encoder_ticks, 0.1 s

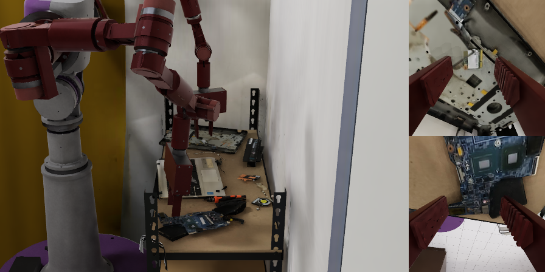R joints 13 62 -35 -103 95 61 57, 336 -290 58, -10 -2 -99, 22 -98 0, 57. L joints 152 -88 -89 -97 -1 -15 -108, 419 292 45, 0 -1 -100, -93 -37 0, 46. Camera 416 -1781 866, 0 93 -37, 100 0 0
2195,2750,1651,880,3132,2742,2694,57,3780,1052,1033,944,2035,1876,816,46

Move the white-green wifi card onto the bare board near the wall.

2195,2750,1651,880,3132,2742,2694,56,3780,1053,1033,944,2035,1876,816,46
